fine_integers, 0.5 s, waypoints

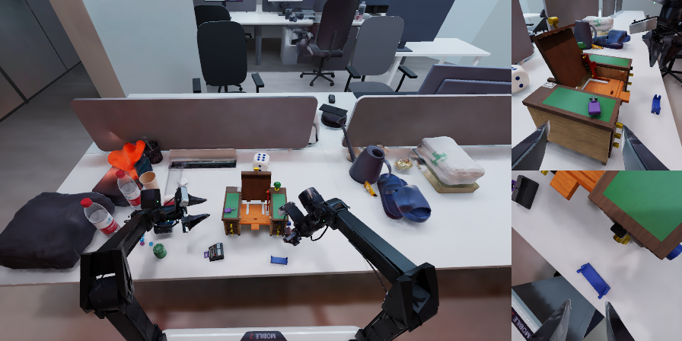R 310 -103 137, 8 44 -89, 61 -73 -31, 30. L 403 201 192, 30 -94 -16, -95 -30 -1, 65. Camera -57 29 865, 69 -2 -72, -2 -100 1
31025,-10269,13701,-25829,-8479,-3099,2977,40316,20073,19229,15613,-11623,13387,6453

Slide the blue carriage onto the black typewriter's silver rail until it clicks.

28135,-14808,9966,-21635,-11680,-6583,3856,40330,20073,19243,15605,-11627,13384,6464
